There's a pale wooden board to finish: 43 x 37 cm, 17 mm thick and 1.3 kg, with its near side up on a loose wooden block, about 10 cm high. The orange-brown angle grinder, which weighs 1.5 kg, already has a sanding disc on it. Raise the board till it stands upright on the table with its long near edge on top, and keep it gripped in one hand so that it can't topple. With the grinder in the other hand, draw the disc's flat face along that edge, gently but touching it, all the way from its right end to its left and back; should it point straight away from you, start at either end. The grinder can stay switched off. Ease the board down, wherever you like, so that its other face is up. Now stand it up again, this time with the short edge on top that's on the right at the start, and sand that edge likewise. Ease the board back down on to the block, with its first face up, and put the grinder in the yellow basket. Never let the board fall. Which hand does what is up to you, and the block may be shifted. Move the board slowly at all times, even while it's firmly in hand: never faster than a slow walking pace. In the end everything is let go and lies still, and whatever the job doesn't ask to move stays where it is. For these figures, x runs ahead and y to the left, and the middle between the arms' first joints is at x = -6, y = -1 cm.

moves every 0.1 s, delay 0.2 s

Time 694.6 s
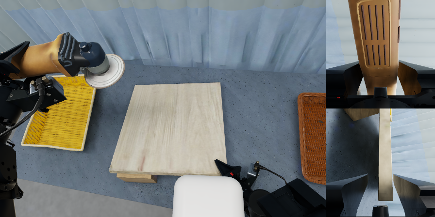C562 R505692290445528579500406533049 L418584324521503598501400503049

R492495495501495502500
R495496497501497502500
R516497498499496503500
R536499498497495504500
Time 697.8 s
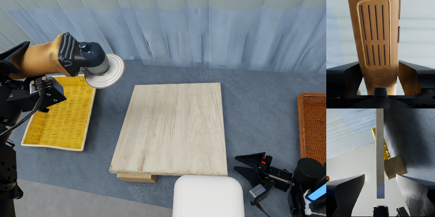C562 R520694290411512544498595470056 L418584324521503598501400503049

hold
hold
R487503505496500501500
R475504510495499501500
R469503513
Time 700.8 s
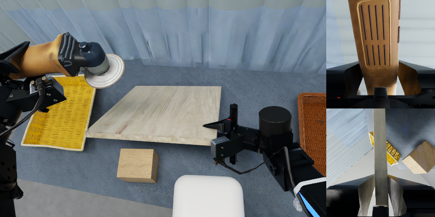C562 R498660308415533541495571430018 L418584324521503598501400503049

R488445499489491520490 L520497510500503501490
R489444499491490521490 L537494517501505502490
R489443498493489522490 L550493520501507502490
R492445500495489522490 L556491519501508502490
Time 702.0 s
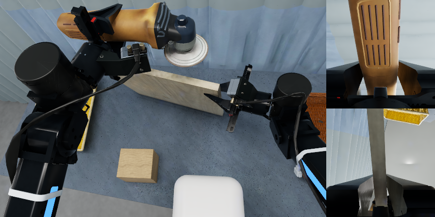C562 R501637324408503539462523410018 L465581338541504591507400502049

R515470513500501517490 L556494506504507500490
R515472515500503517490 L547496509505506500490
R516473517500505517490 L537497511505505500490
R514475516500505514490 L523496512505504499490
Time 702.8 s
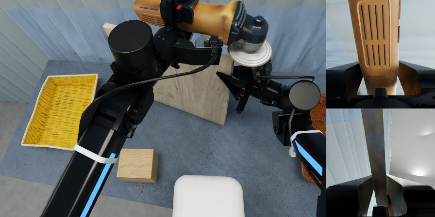C562 R510632335413480546454497411018 L497589345554508584511401502049

R503479499507502503490 L500480496507501497490
R503479499507502502490 L500482496506501498490
R503479499507502502490 L500483496505501498490
R502480498507502502490 L500486496504501498490
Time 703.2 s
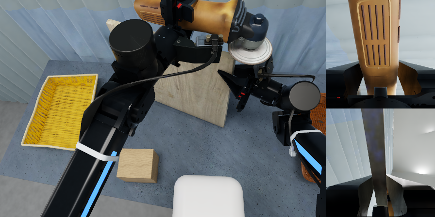C562 R510632336415479547453494412018 L497588345554506584510401500049

R502481498507501502490 L500490497503500499490
R502484498507501501490 L499495498
R501488499505501501490 L499497499
R501494500 L499498499
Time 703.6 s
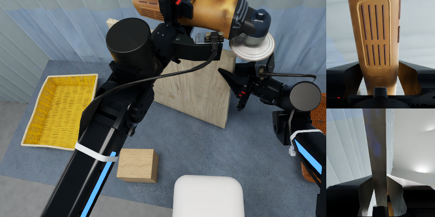C562 R510630336415476547453496412018 L498585345555502583509400497049

R501497501
R501498501
R501498501 L500503500
R501498501 L500503501
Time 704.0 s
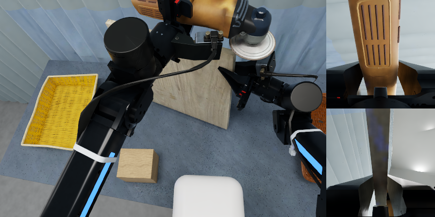C562 R510628336415475546453498412017 L497583345555501583508400496049

R501499501 L500502501
R501500501
hold
hold
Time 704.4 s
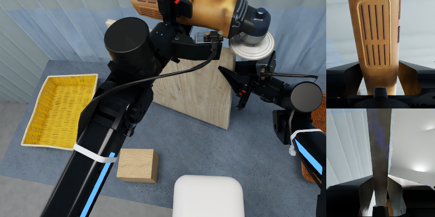C562 R510628336415474546452498412017 L497584345555502584509400497049

hold
R504505499500501501490 L500504500
R507511497501500502490 L499509501
R510515495502500504490 L496516503
R512517493502500505490 L495521505501501500490
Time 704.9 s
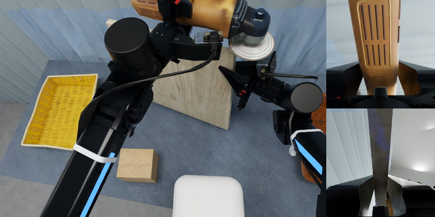C562 R511628336416473546452499412017 L497584345554502584509400497049

R507516495500500503490 L493522506
R503514498 L492521506501502499490
R500511501 L494518503
R500510502 L497516501502502499490
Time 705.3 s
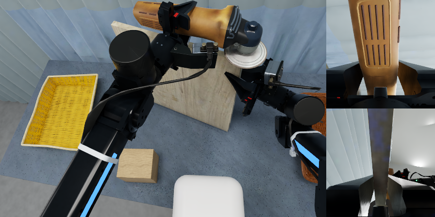C562 R514631333417468545452500412017 L495595347554504584510401498049

R500510502497500500490 L501513498502502499490
R500510502497500500490 L502512498502502499490
R500510502496500500490 L502509498
R500509502497500500490 L502508498
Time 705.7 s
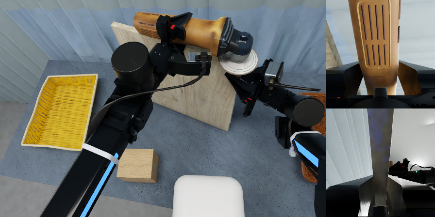C562 R514631333417467545452500412017 L493601348554503584509400498049

R500509502497500500490 L502507499
R500508502497500500490 L502507499
R500508502497500500490 L502507500
R500508502497500500490 L502508500
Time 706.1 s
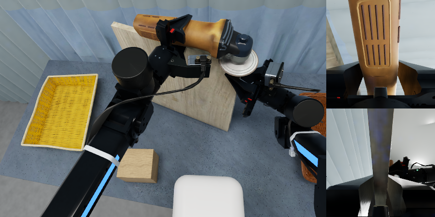C562 R514631333417467545452500412017 L493601347555500584508400495049

R500507502497500499490 L502507500
R500507502497500499490 L502507500
R500507502497499499490 L502507500
R499506502 L502507500
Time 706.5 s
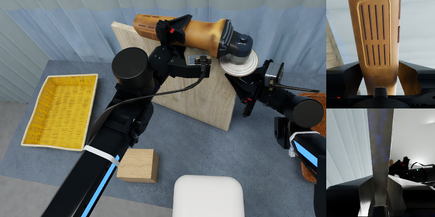C562 R514631333417466545452500412017 L493601347555500584508400495049

R499506501 L502506500
R499506501 L502506500
R500505501 L501506500
R500505501 L501505500
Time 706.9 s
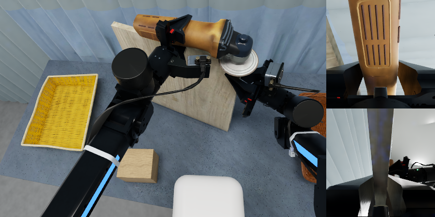C562 R514631333418466545452500412017 L493601347555500584507400495049

R499505501 L501505500
R499505501 L501505500
R499504500 L501505500
R499503500 L501504500
R499503499 L501504500
R499503499 L501504500
R499503499 L501503500
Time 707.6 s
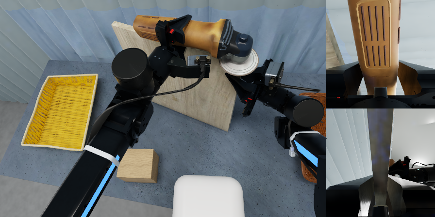C562 R515631333418466545452499412017 L493601347555500583507400495049

R499503499 L500504500
R499503499 L500503500
R499502499 L500503500
R499502499 L500503501
R499502499 L500503501
R499502499 L500502500
R499502499 L500502500
R499502499 L500502501
L500502501
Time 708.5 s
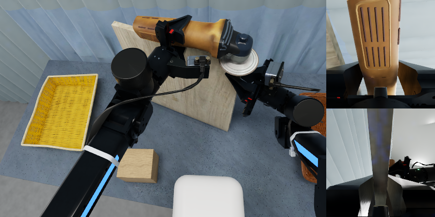C562 R515631333417467546452499412017 L493601347556500583507400495049

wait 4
L494501504
L488501507
L478501513
L466499520
L449499529501495500490
L432497537501490501490
L421496541502486501490
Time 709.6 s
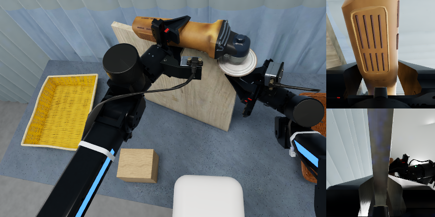C562 R514631333417467545452500412017 L490602349566502575507400496049

L418495540503484501490
L421494535504484501490
L426493532503486500490
L427493530502486500490
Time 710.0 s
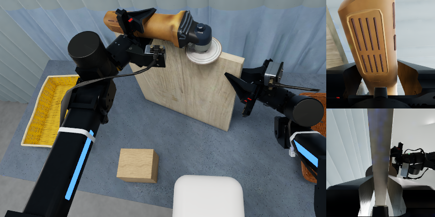C562 R514631333417467545452500412017 L468603360561503579508400497050

L426494529502485500490
L423493528503483500490
L423493528503483500490
L422493527503482500490
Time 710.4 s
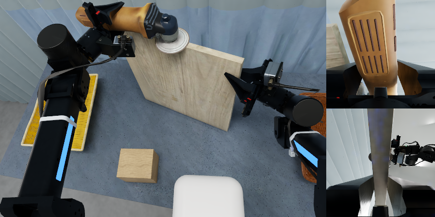C562 R514631333417467545452500412017 L451603368557503582508400498049

L422493526502482500490
L422492524502482500490
L421492523502482500490
L431492518503483500490
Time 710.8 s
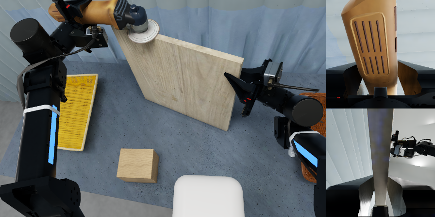C562 R514631333417467545452500412017 L431603377549503587508400499049

L442493514503484500490
R502501500 L461492508503488501490
R502501500 L474492505503490501490
R502501500 L490492499503492501490
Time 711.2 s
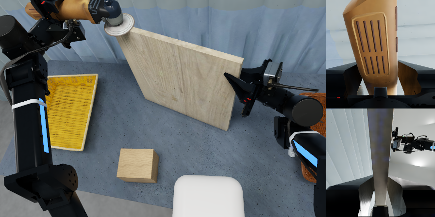C562 R514631333417467545452500412017 L413603383541503591508400500049

R502501500 L500493496503493500490
R502501500 L519494490503497501490
R502501500 L538495486503502501490
L554496483503507501490
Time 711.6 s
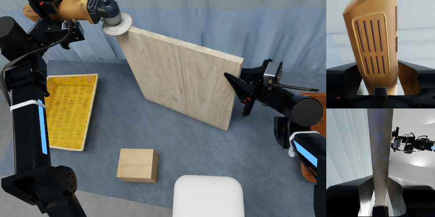C562 R514631333417467545452500412017 L413603382537503593508400500049

L572498480502513500490
R498501497 L586499477501519500490
R496501496 L592500475500521500490
R494501494501497498490 L590500473501521500490
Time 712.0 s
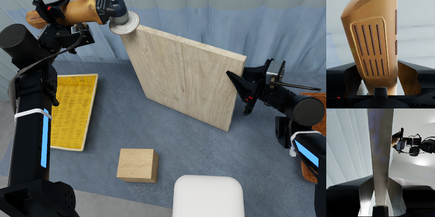C562 R516631334419466548450497413017 L420602377530501595509400498049

R492501493502496498490 L584500473500519500490
R493501493502496498490 L581501472500517500490
R493501494502496498490 L579501471499516499490
R492501494502496497490 L579501470499516499490
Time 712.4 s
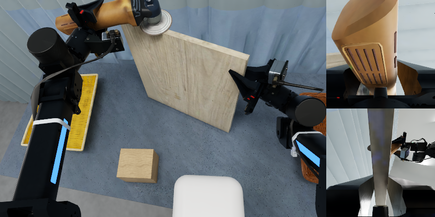C562 R517632335420466549449496414017 L446602368542501591511401496049

R491501494502496497490 L578501470499515498490
R491501494501497497490 L575500468499512498490
R491501494501497498490 L572499467499510497490
R492502496501497498490 L571499466499510497490
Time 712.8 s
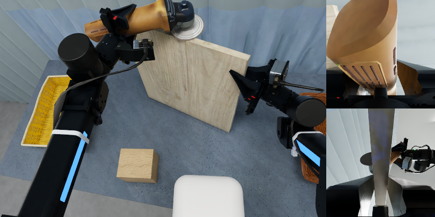C562 R517632335420466549449497414017 L464602361547501588510401495049

R493500497 L570499466499509497490
R494500498 L558497471500508497490
R495499499 L548497475500508497490
R496499500 L531497483500507497490
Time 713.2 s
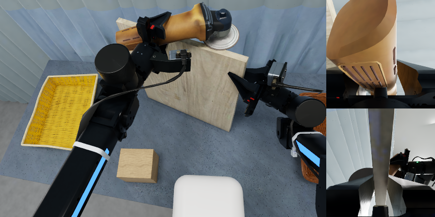C562 R516632334418467547450499413017 L484602351549502587510401496050

R497499500 L519497489500506497490
R497499500 L514496492500506497490
R497499500 L514496492500506497490
R497499500 L514496492500506497490
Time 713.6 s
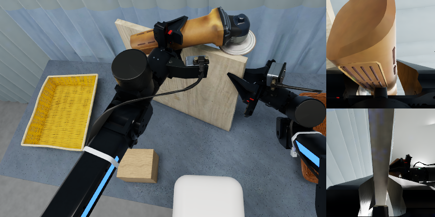C562 R516632333418467546451500413017 L491603348551502586511401496050

R497499500 L514497492500506497490
R497499500 L513496492500506497490
R497499500 L511496493500505498490
R498499500 L508495495501504498490
R498499501 L503495497
R499499501 L500495499
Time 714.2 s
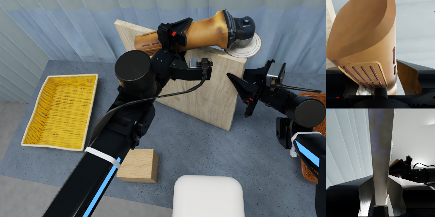C562 R516632333418467546451500413017 L494603346554502584509400497050

R499499501 L498495500
R499499502 L498495500
R499499501 L498496501
R499499501 L498496501
R499499501 L498496501
R499499502 L498496501
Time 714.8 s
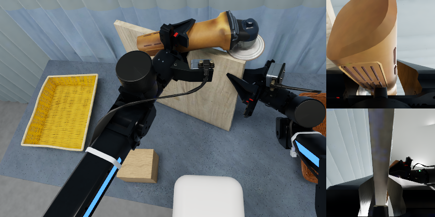C562 R515632333417467546451501413017 L495603346556502583509400496050

R499499502 L497497501
R499499501 L497497501
R499499501 L497497501
R499499502 L497488501
R499499502 L497479501
R499499501 L498478501501503500490
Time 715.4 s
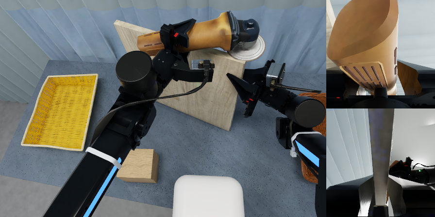C562 R515632333417467546451501413017 L495603346556502583508400496049

R499499501 L496476502503505500490
L495479503504508500490
R499499501 L490484505504509500490
R499499501 L489489506504510500490
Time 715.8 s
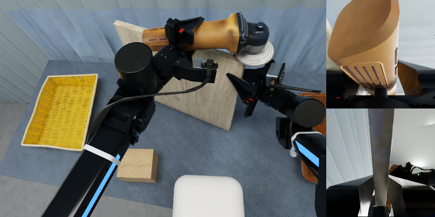C562 R515632333417467546451501413017 L500599343568504573510401497049

R499499501 L491493506503510500490
L493497505502509500490
R499499501 L495500504503507500490
L494503504503503500490
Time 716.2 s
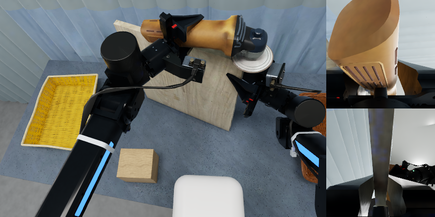C562 R515632333417467546451501413017 L499599344579504562509401495049

R499499501 L492505506503498500490
L489507509501495499490
R499499501 L488508510500493500490
L488503510500493500490
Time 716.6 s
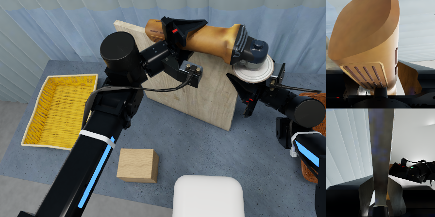C562 R515632333417467546451501413017 L501602342585502553508401491049

R499499501 L488502510499492500490
R499499501 L488502510499492501490
R499499501 L488503511499492501490
L488503511499492501490
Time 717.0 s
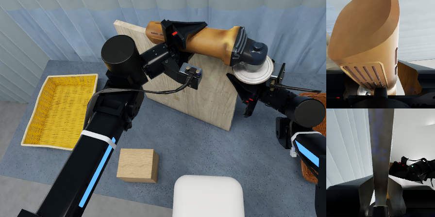C562 R515632333417467546451501413017 L501602342585501553507401490049

L488503511499492501490
R499499502 L488502510499493501490
R499499502 L489502510499493501490
L491502508499495500490
L494502506499496500490
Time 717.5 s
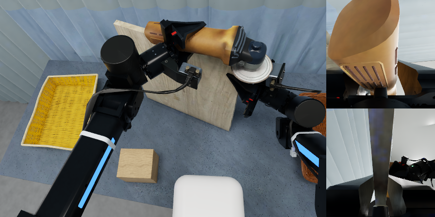C562 R515632333417467546451501413017 L500602343584501554507401491049

L495502505499497500490
L497502504
L498501503
L498501502
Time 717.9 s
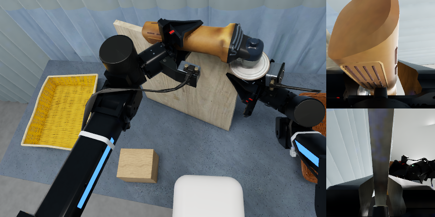C562 R515632333417467546451500413017 L499603344582501557508401491049

L498501502
L498501502
L498501502
L498501502
L498501502
L499501502
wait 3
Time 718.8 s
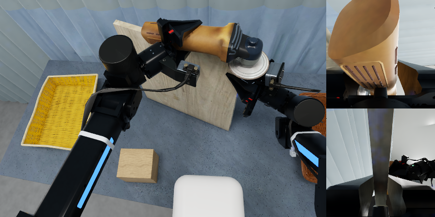C562 R515632333417467546451500413017 L498603344582502557508401492049

hold
L500503500
L500505500
L500505500
L500504500
L500505501
L500505501
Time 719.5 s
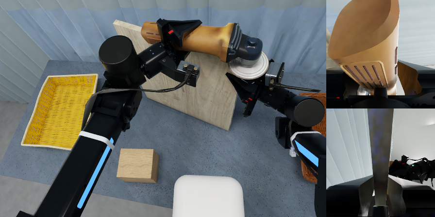C562 R515632333417467546451500413017 L498603344582501557507401491049

L500504500
L500505500
L500505501
L501504501
L500504500
